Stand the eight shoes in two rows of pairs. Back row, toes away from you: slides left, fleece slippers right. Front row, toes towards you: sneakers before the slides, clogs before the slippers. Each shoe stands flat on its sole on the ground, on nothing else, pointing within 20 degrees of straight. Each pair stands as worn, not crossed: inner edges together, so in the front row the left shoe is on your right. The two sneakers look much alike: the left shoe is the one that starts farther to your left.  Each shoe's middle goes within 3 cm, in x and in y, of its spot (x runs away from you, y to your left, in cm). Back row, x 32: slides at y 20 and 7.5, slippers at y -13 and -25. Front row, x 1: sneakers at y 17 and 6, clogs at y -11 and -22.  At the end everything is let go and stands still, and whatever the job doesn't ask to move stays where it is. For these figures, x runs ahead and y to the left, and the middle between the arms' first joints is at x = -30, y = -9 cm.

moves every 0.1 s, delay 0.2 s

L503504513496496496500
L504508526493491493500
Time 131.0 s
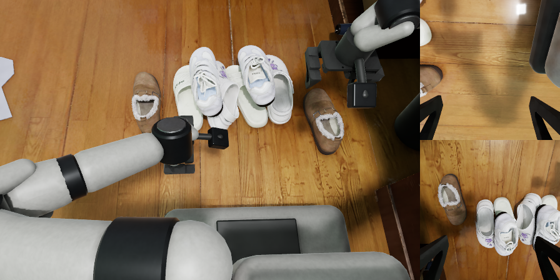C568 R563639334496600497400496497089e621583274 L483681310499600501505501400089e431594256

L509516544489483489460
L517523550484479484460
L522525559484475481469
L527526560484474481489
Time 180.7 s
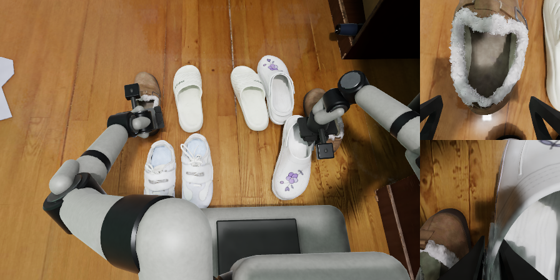C568 R581724334511598481401510495014e604627287 L448728358498586550598493516089e444631271

R498524492
R500518491499500500489
R501510494499500500490
R502505496499501500490
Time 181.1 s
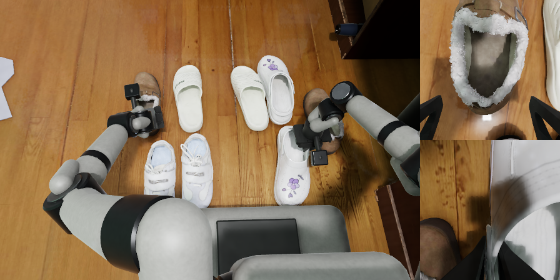C568 R579733333508598481400507495011e602633286 L448728358498586550598493516089e444631271

R502504496
R502504496
R502504496
R502504496
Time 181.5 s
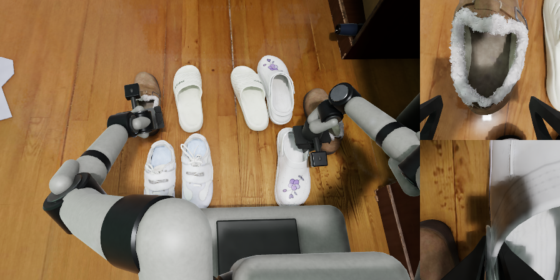C568 R579734333508598481400507494011e601633286 L448728358498586550598493516089e444631271

R501504496
R501503497
hold
hold
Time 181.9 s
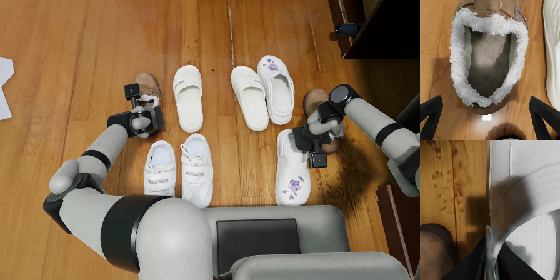C568 R579734332508598480400507495011e601634286 L448728358498586550598493516089e444631271

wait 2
R500499500501502500490
R499499499500503500490
R500499498500504500490
R497499498500504500490
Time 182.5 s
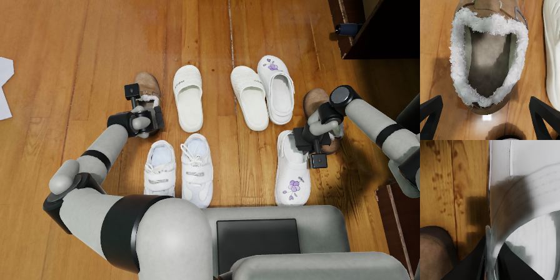C568 R580735331507598480400507497011e602634286 L448728358498586550598493516089e444631271

R498499497500505500490
R497499498501505500490
R496499498501504500490
R497499498500503500490
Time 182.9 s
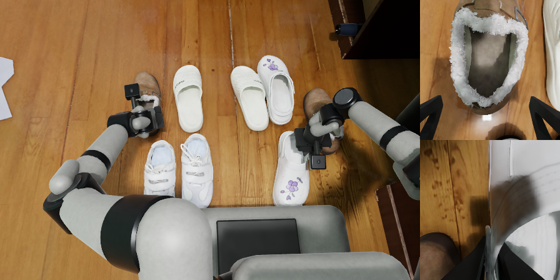C568 R580735330506598479400507504011e604634284 L448728358498586550598493516089e444631271

R496499498500503501490
R496499499
R498498500
R498498501500500500523
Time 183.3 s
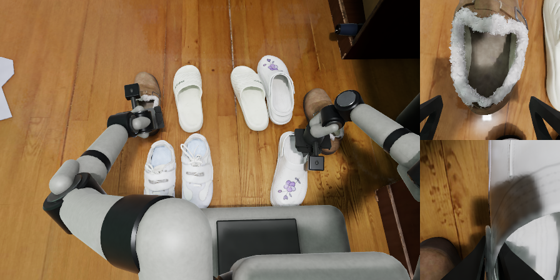C568 R580735329505598479401507508011e605633284 L448728358498586550598493516089e444631271

R498498501500500500523
R498499500500500500518
hold
hold
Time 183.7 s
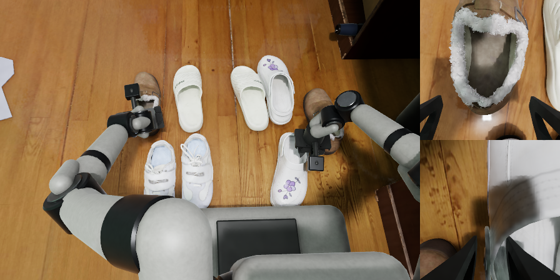C568 R579735329505598479401507508031e605633283 L448728358498586550598493516089e444631271

hold
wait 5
R500488501
R500476502
R499464509502507501513
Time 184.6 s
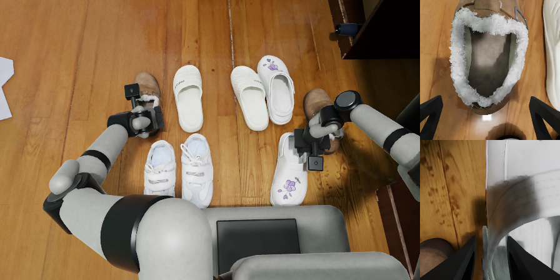C568 R579734328505597478401507508031e607631283 L448728358498586550598493516089e444631271

R500459514504514501513
R498469518504522502507
R496481522505528502500
R491491523504530503500
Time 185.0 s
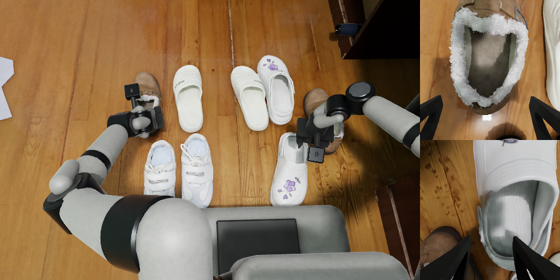C568 R576719334498598482404503528044e613625281 L448728358498586550598493516089e444631271

R487496523504530505500
R486501524504531506500
R486502526504531506500
R485502527505530507500
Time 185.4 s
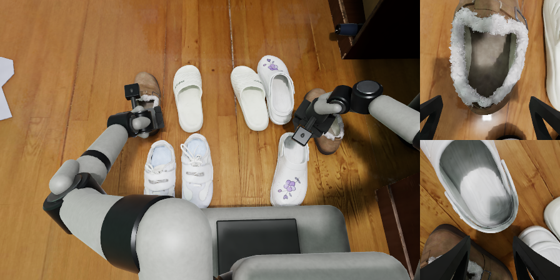C568 R572717344487599491426497567044e615624280 L448728358498586550598493516089e444631271

R483503527505530508500
R481504525505530509500
R483504524505530509500
R484504522505530509500
